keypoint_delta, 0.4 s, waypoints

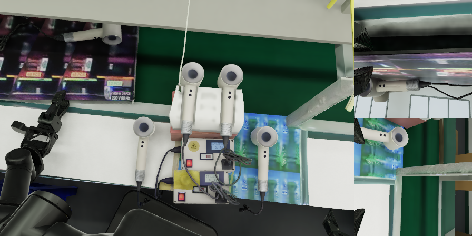R 488 878 -4, 2 57 82, 100 2 -4, 95. L -457 1105 430, 23 26 94, 1 -96 26, 25. Camera 1148, 0 96 28, 100 0 0

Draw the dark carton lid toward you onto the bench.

L501500504501524494501476507
